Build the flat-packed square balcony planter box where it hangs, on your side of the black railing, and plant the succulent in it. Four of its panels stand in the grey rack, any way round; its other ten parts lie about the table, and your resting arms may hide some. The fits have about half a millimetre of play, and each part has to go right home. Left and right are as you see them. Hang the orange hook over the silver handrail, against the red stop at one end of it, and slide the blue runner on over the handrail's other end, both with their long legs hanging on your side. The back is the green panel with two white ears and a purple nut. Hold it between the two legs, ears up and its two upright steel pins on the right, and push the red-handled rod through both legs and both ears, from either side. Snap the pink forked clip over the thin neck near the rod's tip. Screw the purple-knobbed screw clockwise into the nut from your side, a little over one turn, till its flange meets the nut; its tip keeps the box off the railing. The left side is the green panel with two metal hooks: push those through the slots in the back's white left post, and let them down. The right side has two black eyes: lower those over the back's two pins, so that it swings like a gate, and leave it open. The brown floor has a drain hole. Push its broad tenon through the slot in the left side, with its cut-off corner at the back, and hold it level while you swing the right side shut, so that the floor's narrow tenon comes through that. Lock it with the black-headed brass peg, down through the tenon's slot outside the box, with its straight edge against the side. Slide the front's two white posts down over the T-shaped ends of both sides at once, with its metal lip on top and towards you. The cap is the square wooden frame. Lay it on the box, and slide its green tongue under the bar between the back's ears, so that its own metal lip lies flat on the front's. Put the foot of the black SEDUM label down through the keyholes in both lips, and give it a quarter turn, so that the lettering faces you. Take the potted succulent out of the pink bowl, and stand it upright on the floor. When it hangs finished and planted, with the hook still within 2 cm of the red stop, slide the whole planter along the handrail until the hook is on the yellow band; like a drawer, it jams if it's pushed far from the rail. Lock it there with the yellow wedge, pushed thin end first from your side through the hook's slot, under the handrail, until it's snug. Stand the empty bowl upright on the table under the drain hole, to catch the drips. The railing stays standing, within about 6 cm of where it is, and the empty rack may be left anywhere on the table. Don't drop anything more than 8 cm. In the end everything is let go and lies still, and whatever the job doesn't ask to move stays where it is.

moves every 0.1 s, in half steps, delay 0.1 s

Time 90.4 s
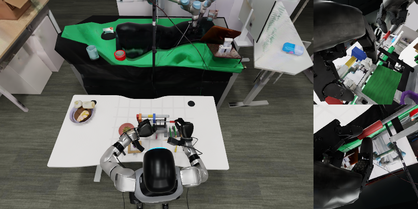C555 R532732381452545576498414550013e560731305 L487736378503561579400500503067e439713315

R458500497
R461500499
R467500497
R471500499
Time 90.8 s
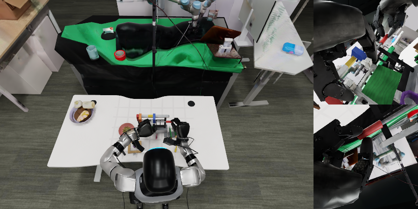C555 R526732381453545576498414551013e557733306 L487736378503561579400500503067e439713315

R475500498
R475500498
R475500498
R473500498
